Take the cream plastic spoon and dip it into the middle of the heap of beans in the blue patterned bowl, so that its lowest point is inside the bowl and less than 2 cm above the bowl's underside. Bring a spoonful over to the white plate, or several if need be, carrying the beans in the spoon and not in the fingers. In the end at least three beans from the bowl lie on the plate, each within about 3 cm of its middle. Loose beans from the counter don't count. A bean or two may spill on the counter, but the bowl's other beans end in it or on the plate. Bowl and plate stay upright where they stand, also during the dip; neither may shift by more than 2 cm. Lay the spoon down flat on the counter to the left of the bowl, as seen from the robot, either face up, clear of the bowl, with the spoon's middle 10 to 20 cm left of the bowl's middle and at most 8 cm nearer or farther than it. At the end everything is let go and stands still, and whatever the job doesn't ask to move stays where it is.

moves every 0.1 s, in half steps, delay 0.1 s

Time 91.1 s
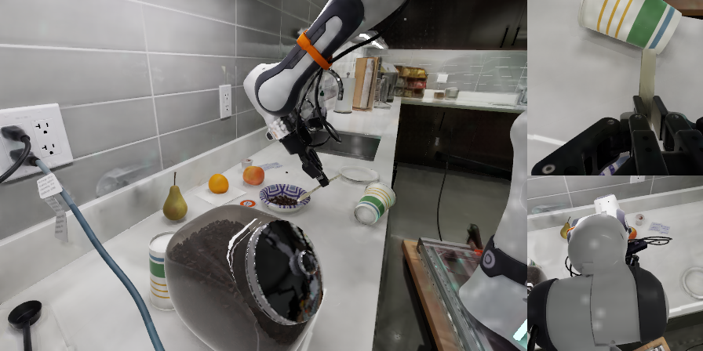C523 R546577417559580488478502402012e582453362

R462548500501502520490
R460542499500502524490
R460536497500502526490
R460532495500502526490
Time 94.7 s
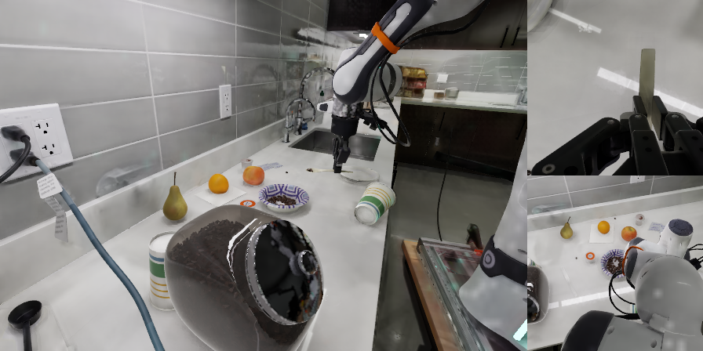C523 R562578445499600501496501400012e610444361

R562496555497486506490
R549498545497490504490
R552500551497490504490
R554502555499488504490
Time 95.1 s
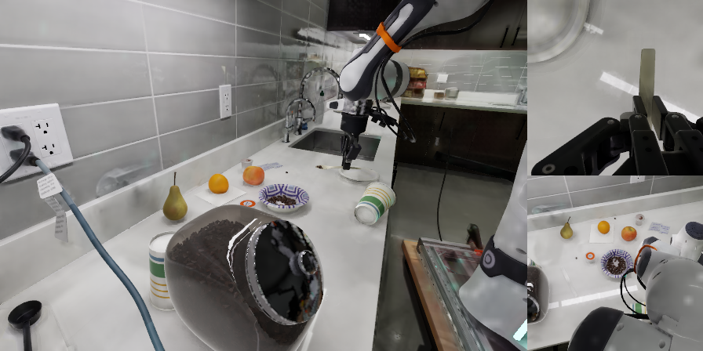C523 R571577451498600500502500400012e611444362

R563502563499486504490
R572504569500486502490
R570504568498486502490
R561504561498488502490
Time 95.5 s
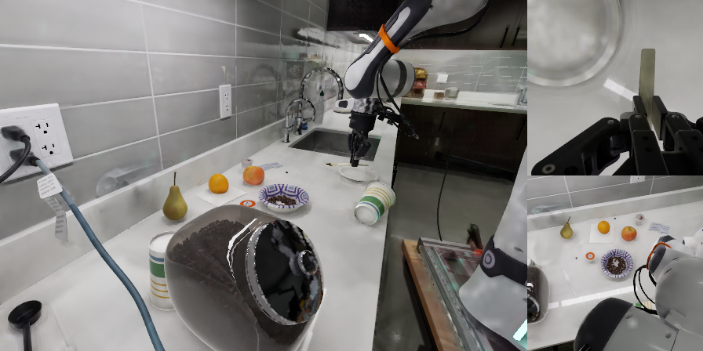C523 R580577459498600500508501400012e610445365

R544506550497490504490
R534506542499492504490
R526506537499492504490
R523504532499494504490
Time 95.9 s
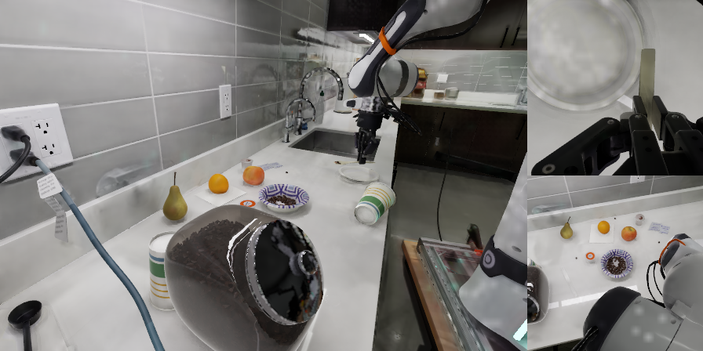C523 R588577465498600500513500401012e608446369

R522504528499494504490
R520504526
R518504523
R517502521
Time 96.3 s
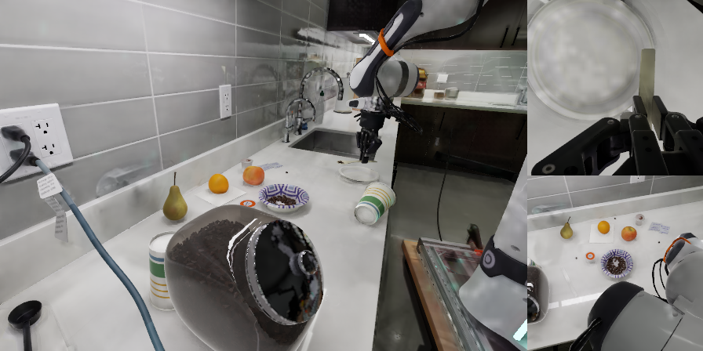C523 R591578468498600500516500401012e607447371

R517502521499496504490
R515502519
R510502516
R506502513
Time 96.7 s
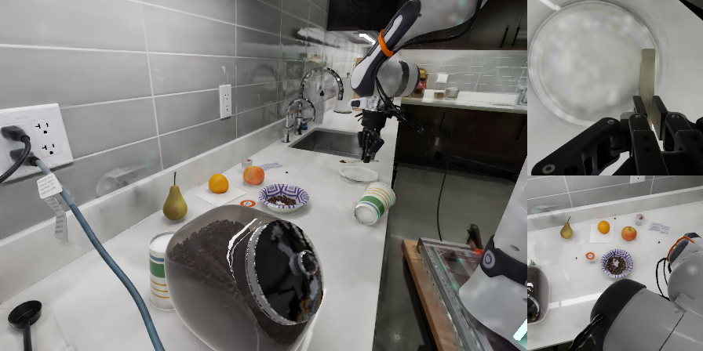C523 R593578470499600500517500401012e607448372

R502502511
R501502508
R501502508
R501502506
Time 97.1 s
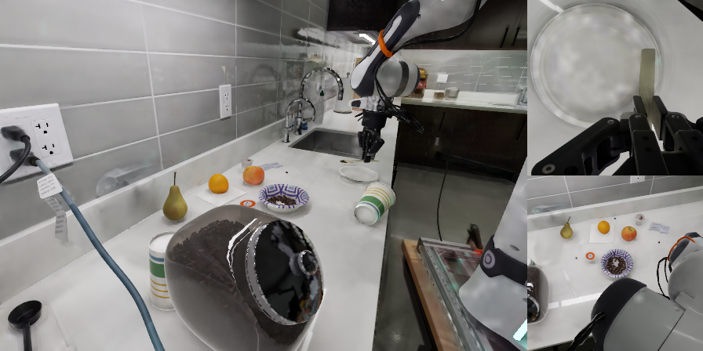C523 R593578471498600500518500402012e607448372

R503502507
R501502504
hold
R496500499
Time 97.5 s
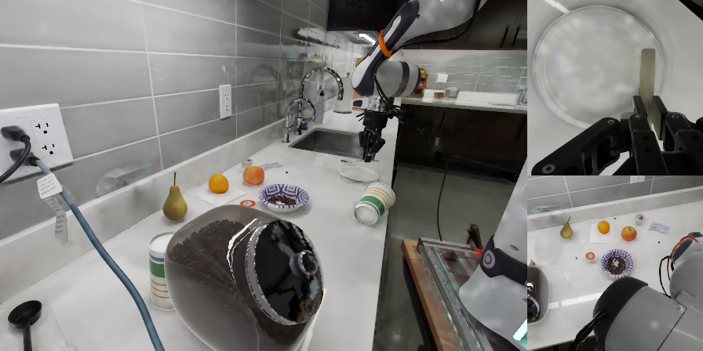C523 R594578472497600500517500402012e607448373

R494500499
hold
hold
hold
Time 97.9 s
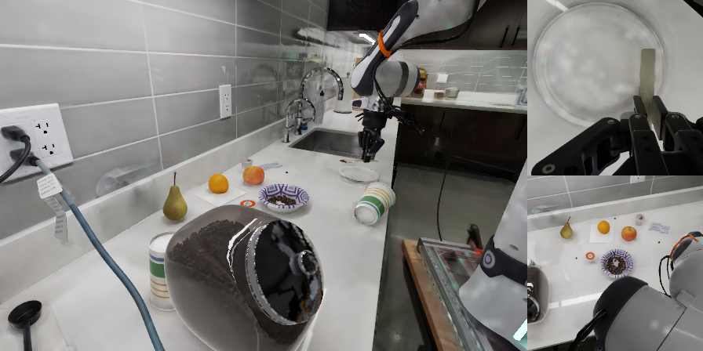C523 R593578472497600500518500402012e606448373

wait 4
R526504514501502494490
R552508531502502488490
R557510534502500488490
R572514544503498482490
R583516550504496476490
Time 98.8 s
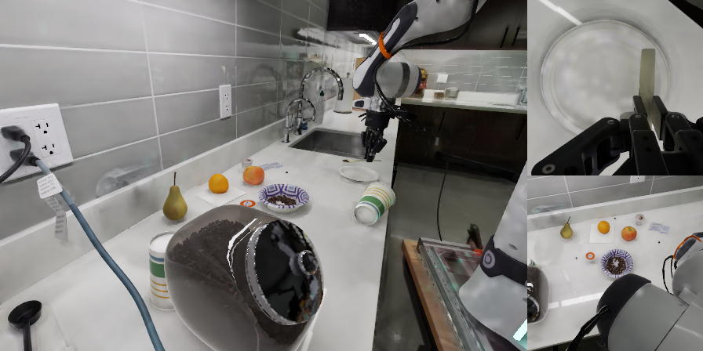C523 R598579474498600500516500401012e606449375

R572512544504496478490
R571514546504496474490
R569514546505496472490
R567516546506496466490
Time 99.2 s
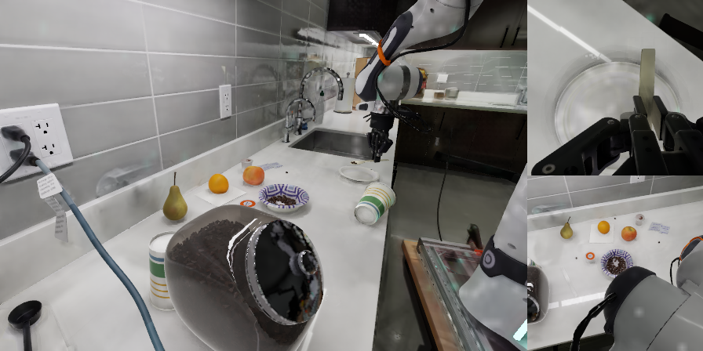C523 R607581480506600501516500401012e604452379

R564518545508498465490
R554518541508500461490
R544518540510500461490
R531512533510500461490
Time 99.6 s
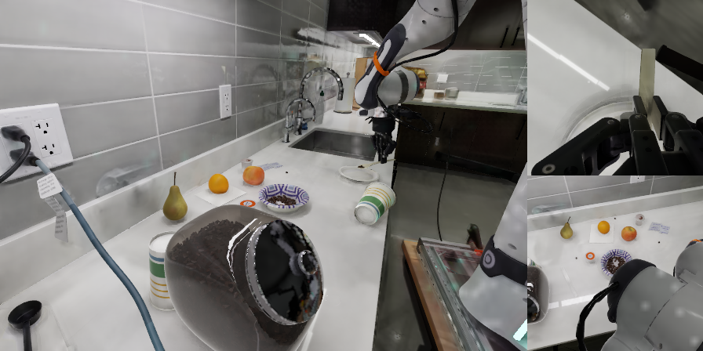C523 R616583484520598501517498401012e599455383

R520506528512498462490
R511496522512498463490
R505490519511498467490
R501486516511498469490
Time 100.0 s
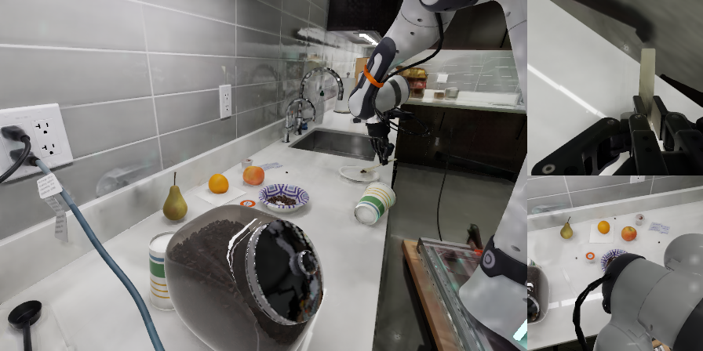C523 R617585486535593504517497401012e593459385

R502482512511498471490
R503480509509500471490
R501478506509500471490
R501474506509500471490
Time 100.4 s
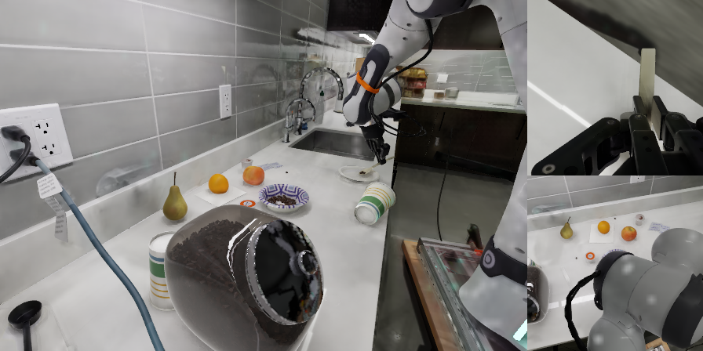C523 R616584487545589507517498402012e588461384

R499472506509500471490
R499472506509500471490
R499472506509498471490
R499472506509498471490
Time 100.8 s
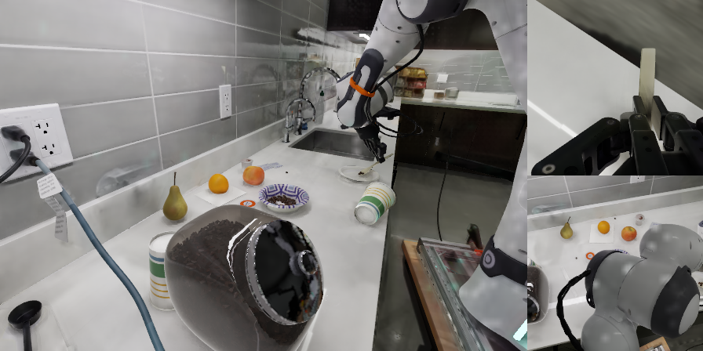C523 R615582486555583508517498401012e583462382

R497470506509498469490
R495468507509500467490
R491466507510498465490
R489462508512498462490
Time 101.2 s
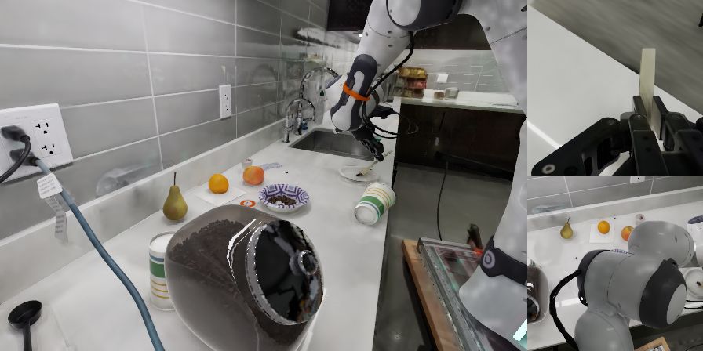C523 R613580486564576509517498401012e577465380

R487460508513498458490
R488462510512498463490
R490464513511498469490
R498466514510498477490
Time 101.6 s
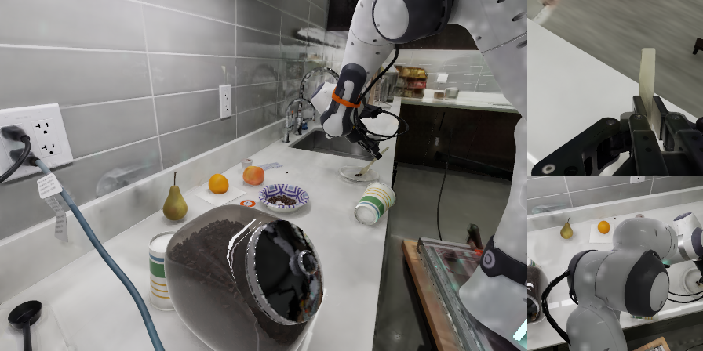C523 R610578485575565511516497401012e571469378

R506464515509498485490
R508460513508498489490
R507456509507498493490
R497446495506500501490
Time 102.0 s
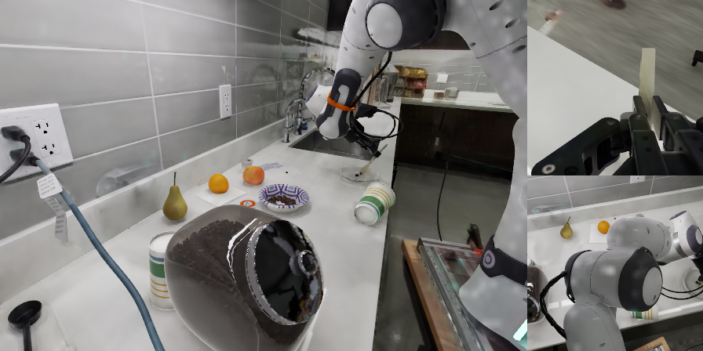C523 R610576486578561511516498401012e568471378

R485438481505500509490
R472438463501502520490
R464444447499504528490
R456462426496506538490
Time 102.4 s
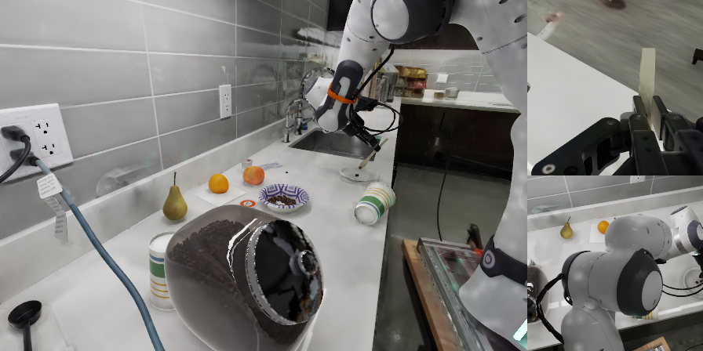C523 R608570485577563511515500401012e571467375

R448478408494508546490
R455490416495508540490
R452498411495508540490
R450506411497508540490
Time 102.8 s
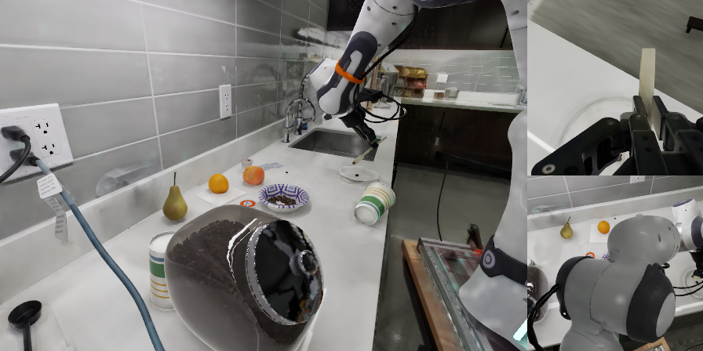C523 R601566477566575507511500401012e580457370

R448510410498508538490
R459508428499506532490
R462510437499506528490
R466510446502506527490
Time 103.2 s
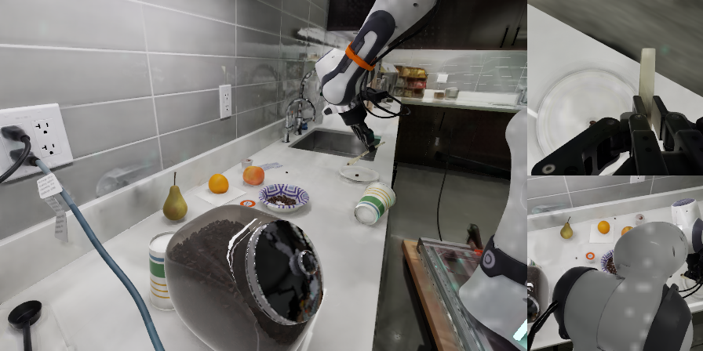C523 R596566468556583503508499400012e589451367

R468512450502506525490
R467512456502504523490
R470512463503504521490
R473512467503502519490
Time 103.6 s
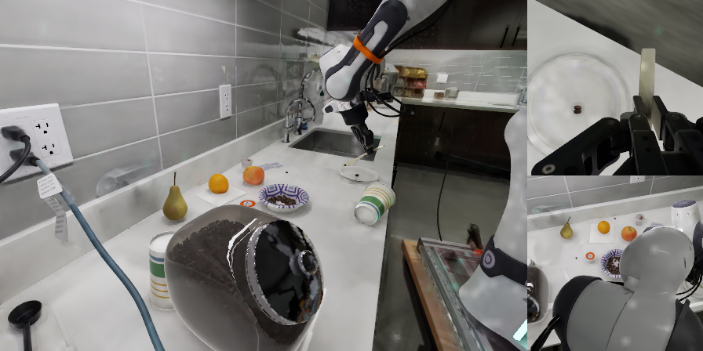C523 R592567462549587501505498400012e595448365

R474512471503502519490
R474512471503502517490
R474510471503502517490
R476510474504502515490
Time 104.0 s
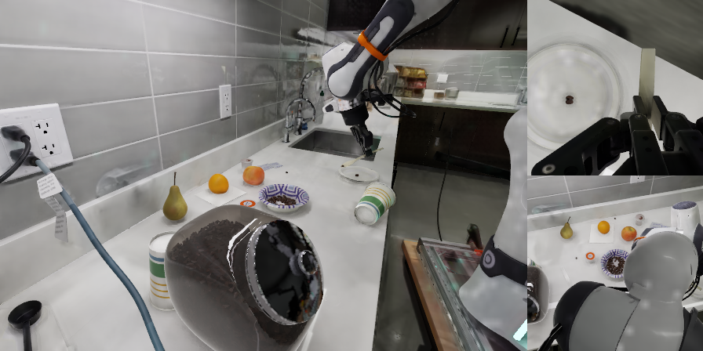C523 R590568460545589500505498400012e598447364

R479508480504502515490
R484508485504502513490
R486506488504502511490
R488506488505502509490
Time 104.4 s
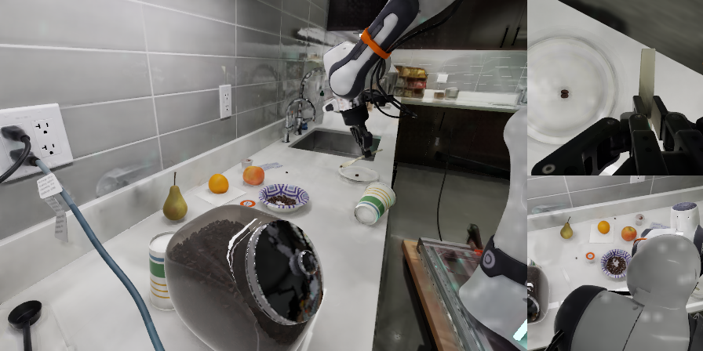C523 R589568458543590500504498400012e600446363

R487506490505500509490
R491506490503500507490
R497502493
hold
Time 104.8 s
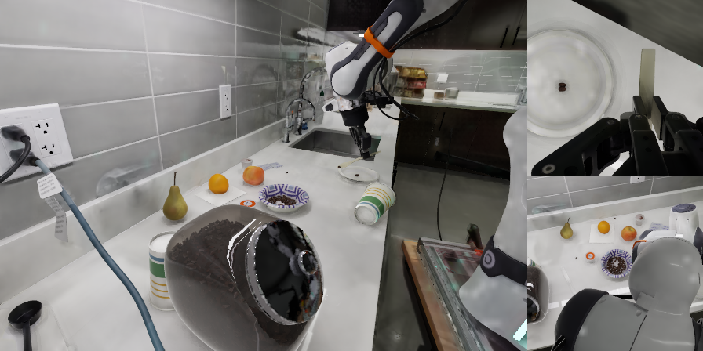C523 R587569457539592501503499400012e602446363

R504498503
R503498505
R503498505
R503498505
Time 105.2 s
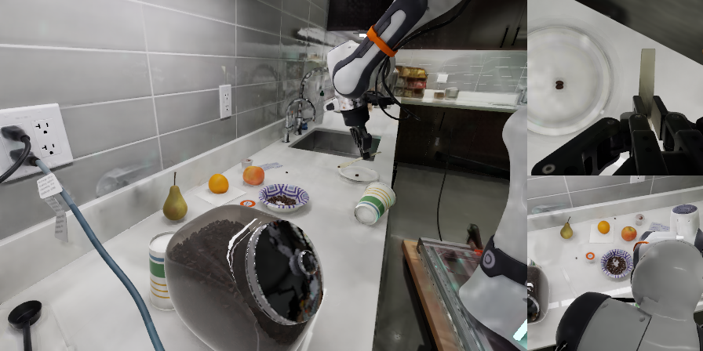C523 R587569456538593501503499400012e604445363

R503498505
R504500503
hold
hold
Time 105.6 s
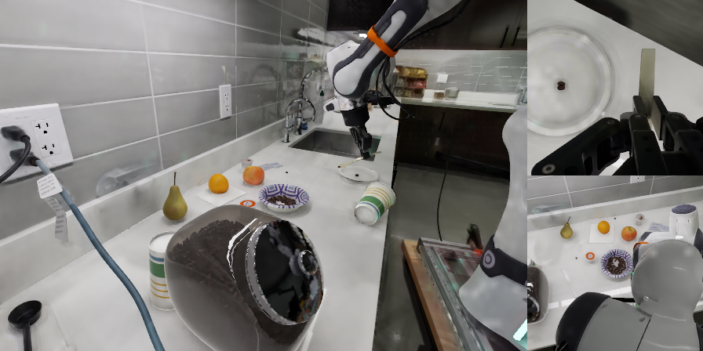C523 R587569456539592501504500400012e603445363

hold
R523504522
R544506542500498498490
R563510563
R573514575
R568514576498494498490
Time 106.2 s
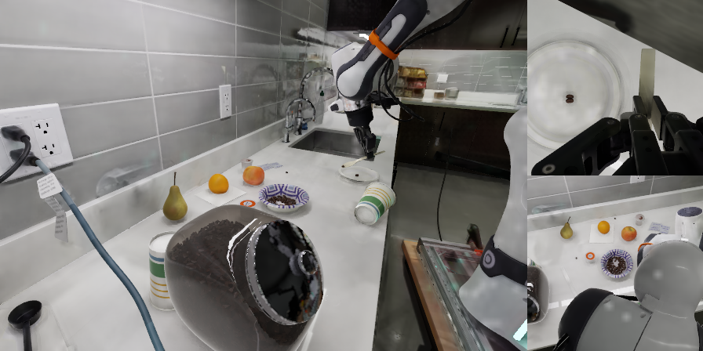C523 R593570461539592502503501400012e602446364

R564518578498494498490
R560520579497494495490
R545520568496494497490
R543526568497494495490
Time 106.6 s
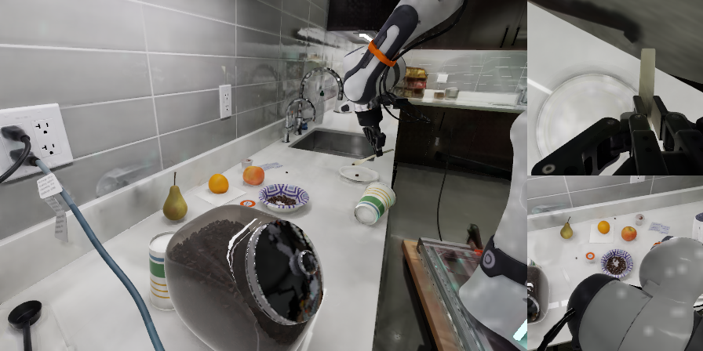C523 R605571470540591504505502400012e598448368

R543530568497494495490
R543536568497494491490
R543542570496494485490
R534542564498496477490
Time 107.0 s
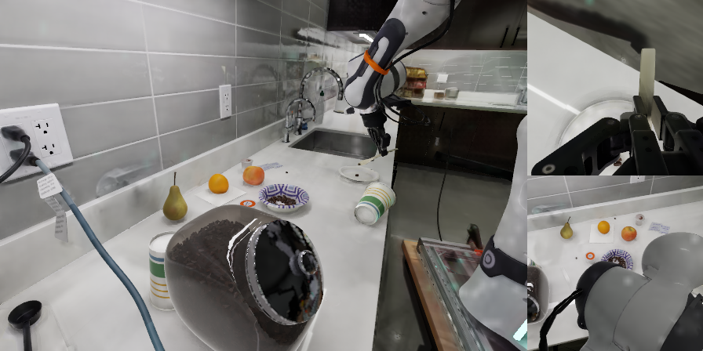C523 R613573478544590505507502400012e592453374

R525542559496496473490
R507532546497496467490
R494522534498498463490
R485506520499500457490
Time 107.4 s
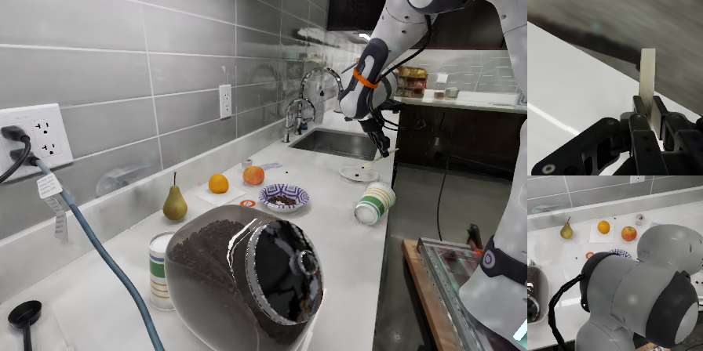C523 R617577485554584506509502400012e583460379

R476494510500502451490
R475484506502502450490
R477480506502502450490
R481480507502502452490
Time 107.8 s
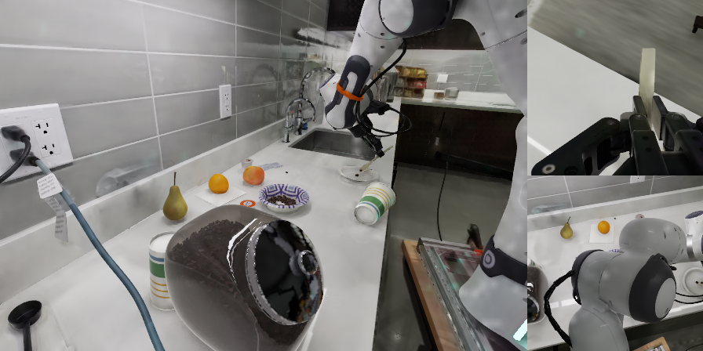C523 R612576486570571508510501400012e573467379

R483482507502504452490
R483484505502504454490
R483486505501504456490
R481490505501502458490
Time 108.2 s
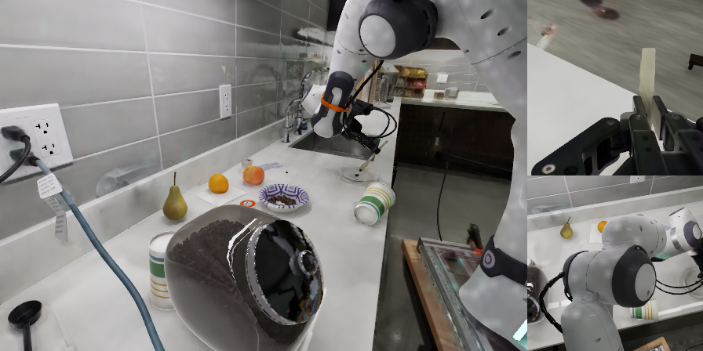C523 R609573486583555509510501400012e564475377

R483492505500502462490
R485496504501504468490
R489500502500504474490
R494502501499504482490
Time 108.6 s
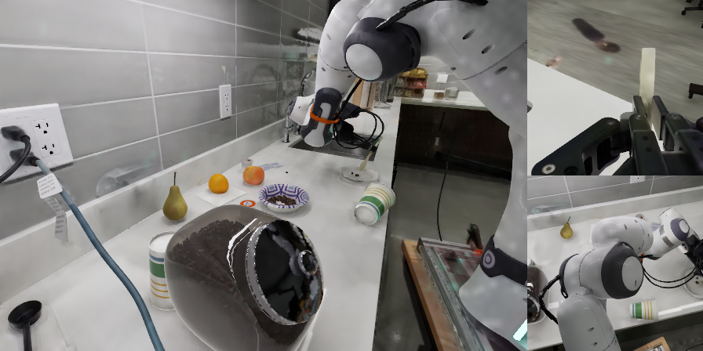C523 R606570486590541510510501401012e558482376

R498504500498504486490
R500504498498504489490
R503502496497504493490
R509498495496504501490
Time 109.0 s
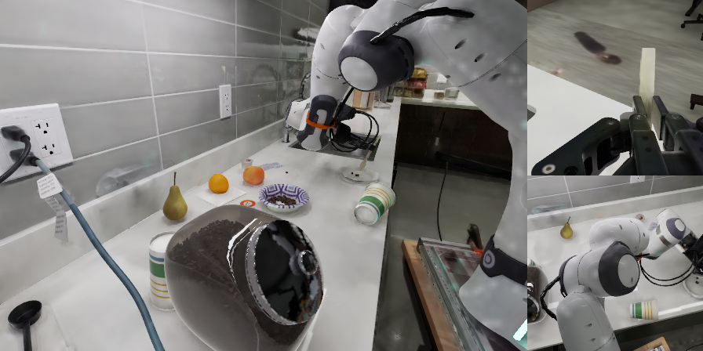C523 R605570487593536511511502401012e556485376

R513494496495504507490
R514488488493504519490
R513482480491504531490
R506484463488504547490
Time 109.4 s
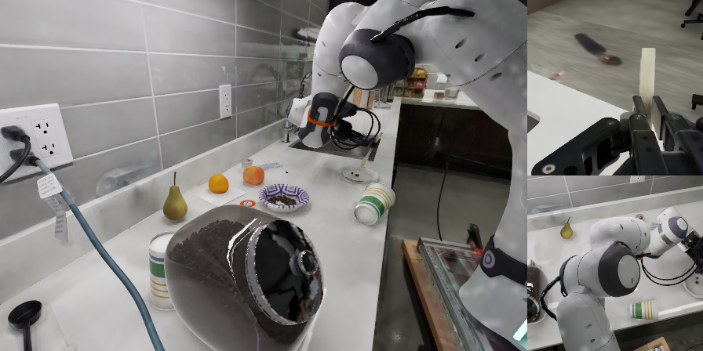C523 R606567488592537510510504401012e558483376

R499488445487506557490
R482502424486506562490
R464514409485506566490
R448524398485506564490
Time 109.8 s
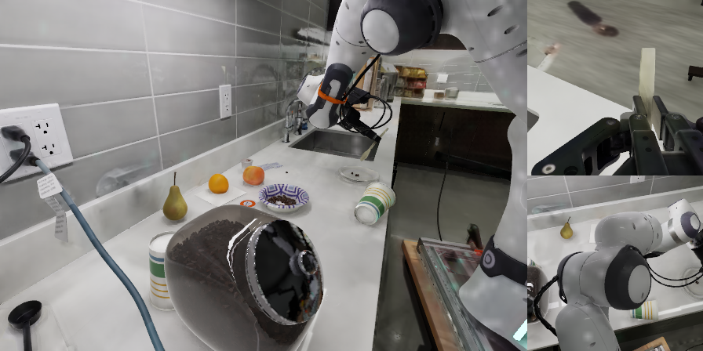C523 R607561485583555508506505400012e566470373

R435528390486504562490
R443528405488504551490
R439528405490504547490
R436530406493506543490
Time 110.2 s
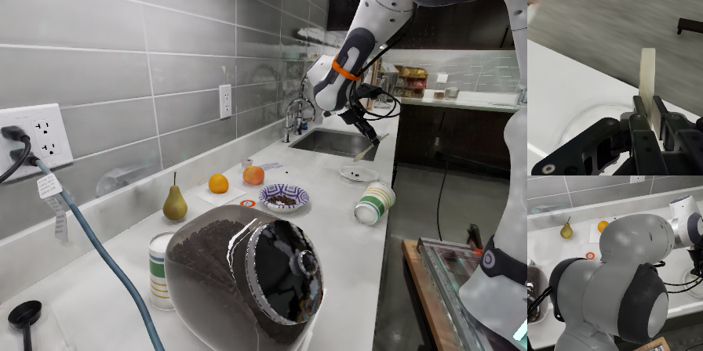C523 R601562473568573504504502400012e579457368

R434530408495506542490
R444524424494506536490
R449522431495506532490
R455518440495506528490
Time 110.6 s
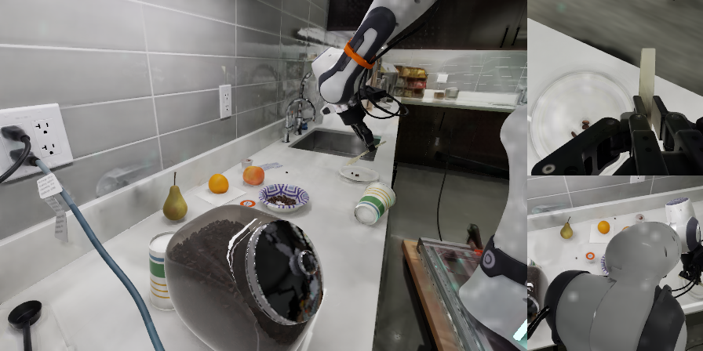C523 R594565463558582503502502400012e589450364

R458516446496506526490
R463514453496504522490
R468512460497504520490
R471510465497504518490
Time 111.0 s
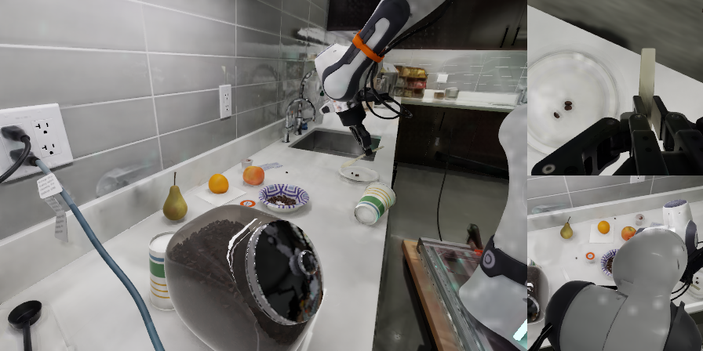C523 R589567457551586501500501400012e595447362

R475508469497504516490
R476508472498502514490
R478506474498502514490
R478506476498502512490
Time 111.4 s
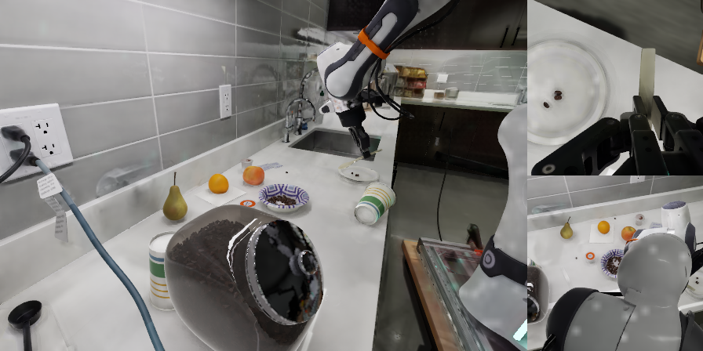C523 R587568454547588500499501400012e599446362

R483504481498502510490
R486502486499502508490
R489502490499502506490
R491502492499500506490
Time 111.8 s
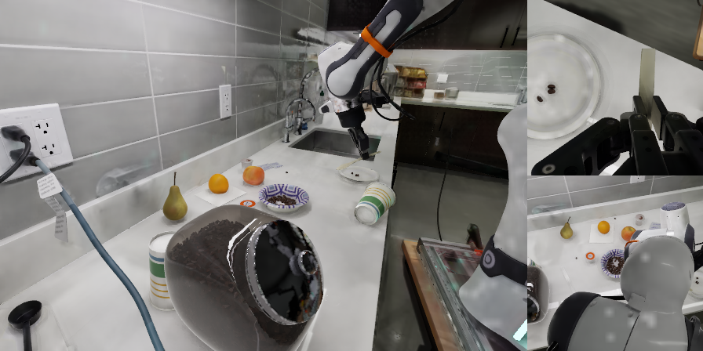C523 R585568452545589500499501400012e601445361

R493500493
R493500493
R493500495
R495500495
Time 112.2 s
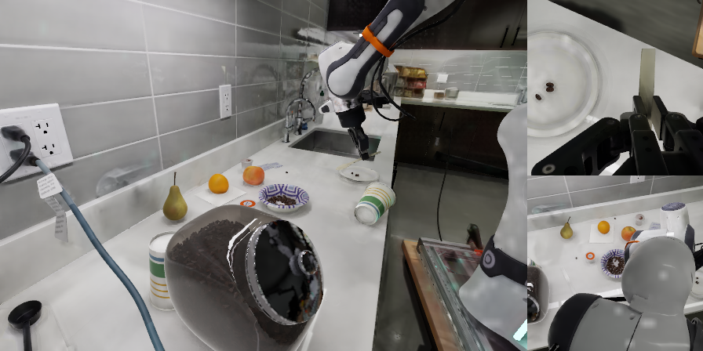C523 R585568452544590500499500400012e602445361

hold
hold
hold
hold
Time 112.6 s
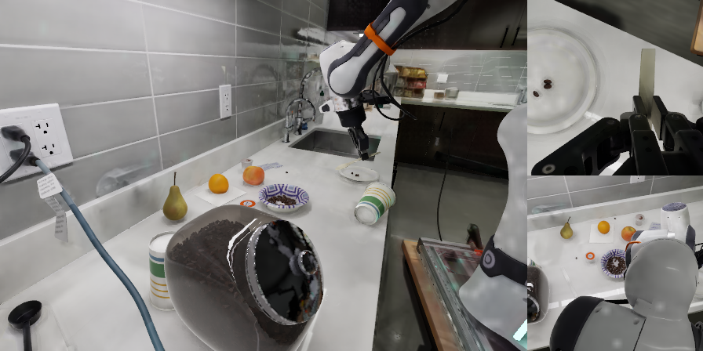C523 R584568451542591499499500400012e604445361

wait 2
R495494495500502502490
R490488486501504506490
R475492467500506510490
R464496449500508514490
R453502431499508516490
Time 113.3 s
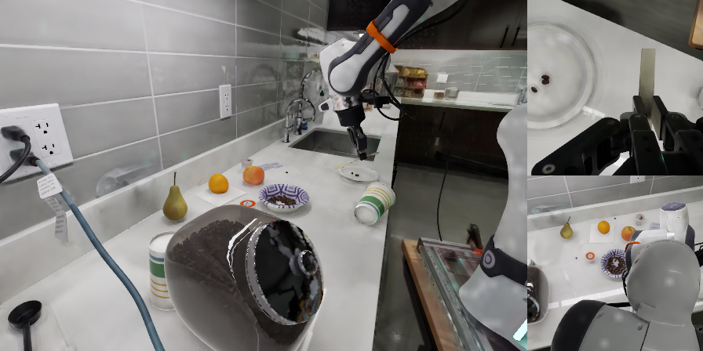C523 R582568449539592499496501400012e606444361

R446504422499508516490
R442506420499508516490
R440506421501506516490
R440508423501506516490
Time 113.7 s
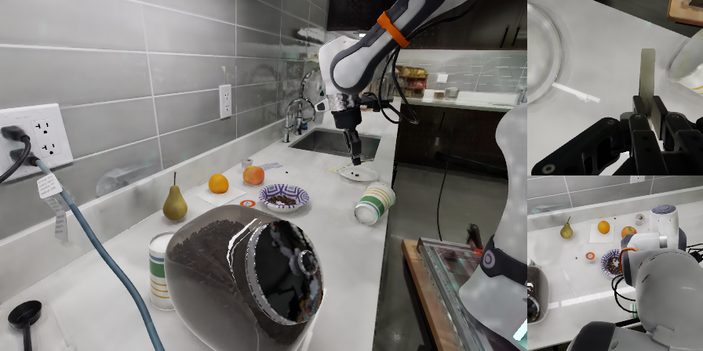C523 R574569439532595497492500400012e614443360

R440508423501506516490
R440510423501506516490
R440510423501508516490
R440512423502508514490
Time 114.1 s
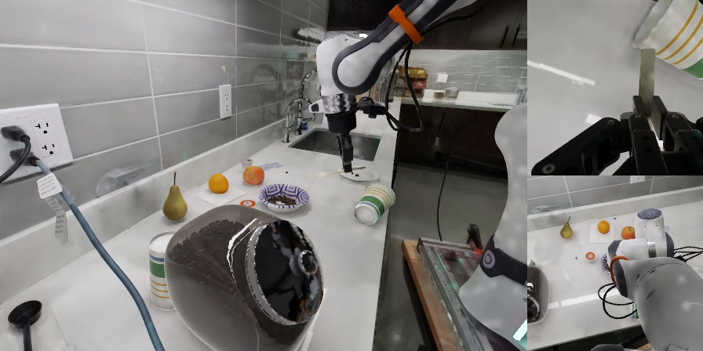C523 R564571428525597497489500401012e620443359

R458508444500506510490
R459508443500506510490
R453510442500506512490
R445514430500508514490
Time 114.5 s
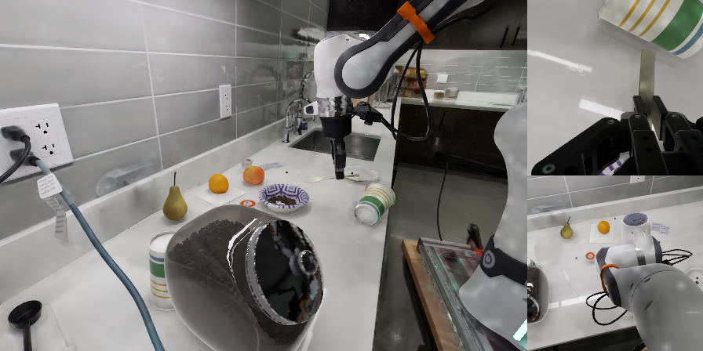C523 R556572419519598498486501401012e623442359

R457512444498506510490
R455514440498508510490
R451514439498508510490
R445518430498508512490
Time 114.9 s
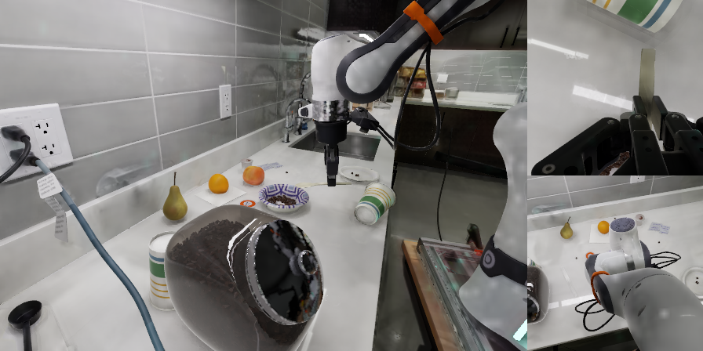C523 R548574410513599499484502401012e624442358

R458514444499506508490
R457516442499508508490
R453520442499508508490
R450522437498508510490
